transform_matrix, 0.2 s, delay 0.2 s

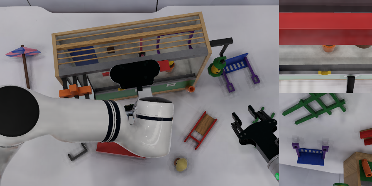R 321 -242 142, 82 28 -50, -38 92 -11, 34. L 361 -2 91, 33 5 -94, 16 -99 1, 12. Camera 156 4 868, 30 0 -96, -1 -100 0
right matrix: -0.430 -0.383 0.817 0.321 -0.283 0.917 0.281 -0.242 -0.857 -0.110 -0.503 0.142; gripper: 0.034
left matrix: 0.932 0.157 0.325 0.361 0.151 -0.988 0.046 -0.002 0.328 0.007 -0.945 0.091; gripper: 0.012

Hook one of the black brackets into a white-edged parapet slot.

right matrix: -0.430 -0.383 0.818 0.322 -0.283 0.917 0.281 -0.242 -0.857 -0.110 -0.503 0.142; gripper: 0.035
left matrix: 0.892 0.143 0.430 0.359 0.129 -0.990 0.063 -0.004 0.434 -0.001 -0.901 0.085; gripper: 0.009
